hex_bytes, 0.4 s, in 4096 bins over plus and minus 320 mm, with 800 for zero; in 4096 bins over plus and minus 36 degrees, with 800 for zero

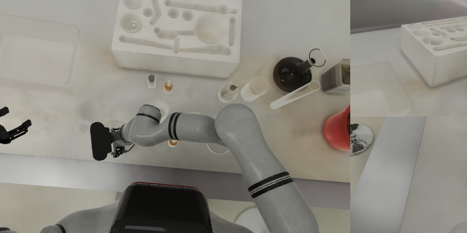R -171 797 60, -42 91 -7, -14 1 99, 62. L -391 599 110, 40 59 70, 88 -3 -48, 66. Camera 854, 6 98 20, 100 -6 0

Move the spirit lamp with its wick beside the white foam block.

85B8017397FC7FE7FA0C4800800800800800800000
